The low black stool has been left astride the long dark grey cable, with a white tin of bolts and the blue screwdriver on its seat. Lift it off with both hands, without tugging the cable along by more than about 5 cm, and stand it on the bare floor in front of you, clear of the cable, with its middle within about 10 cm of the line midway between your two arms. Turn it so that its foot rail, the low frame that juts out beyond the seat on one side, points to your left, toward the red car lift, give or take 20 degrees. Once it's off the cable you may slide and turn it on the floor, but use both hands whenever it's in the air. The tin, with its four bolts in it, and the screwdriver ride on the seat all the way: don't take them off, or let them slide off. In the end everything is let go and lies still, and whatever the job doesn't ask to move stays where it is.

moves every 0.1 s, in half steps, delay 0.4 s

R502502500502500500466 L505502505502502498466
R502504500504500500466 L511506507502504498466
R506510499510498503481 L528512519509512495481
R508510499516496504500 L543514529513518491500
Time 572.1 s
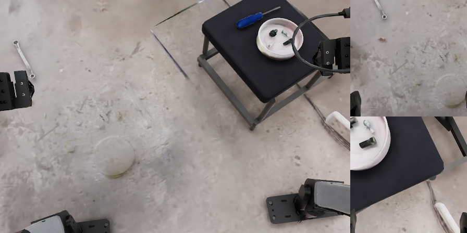C569 R583647342492589545599503513098 L410645323496587549599498511098

R508510497526492505500 L561516542522526486500
R506506501531488508500 L573510549528530483500
R501502506531488508500 L565502546528526485500
R501498512533486508500 L567498550530528483500
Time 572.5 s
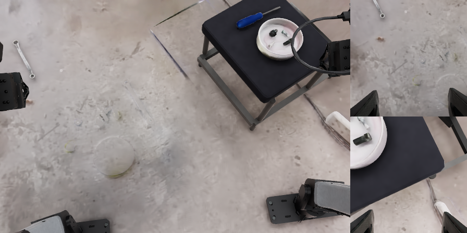C569 R584650342492589544599503512064 L411648324498588548600497509065

R498502516533484508500 L570500555532530484500
R498502514532486506500 L565500548528528485500
R498500514532486506500 L568498550530530483500
R498498514536484506500 L572496555532530482500
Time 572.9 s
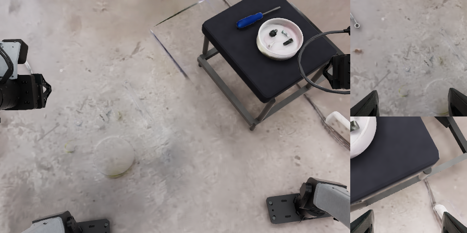C569 R587655340490585552599505512064 L420654329510584553599490496065

R499496512532486506500 L565496548530528483500
R497498512534484506500 L571496549530530483500
R496496516536484506500 L574496555532532482500
R496498514532484506500 L570500551530532483500
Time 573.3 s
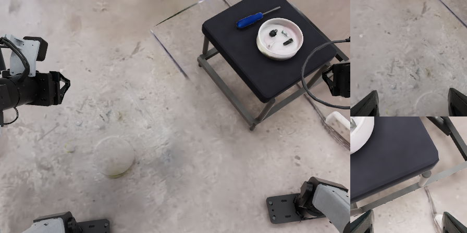C569 R589659340486579560599507515064 L429659336523578558597484482065

R498498514534484504500 L574506555530532481500
R496498516538482505500 L576506557530534481500
R497498512534484504500 L568500550528530483500
R494496513536482504500 L570500553528532481500
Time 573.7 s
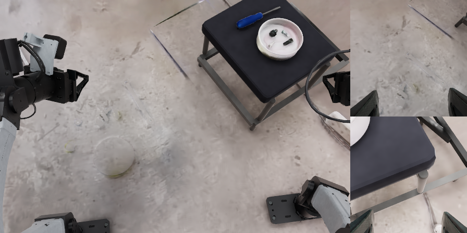C569 R591663339482572567598508518064 L439662342537570562593480468065

R496494516538482503500 L574500553533534480500
R494494513534484502500 L569500547528532481500
R494494513536484502500 L573504547528532481500
R494494515538484503500 L575498549530534481500
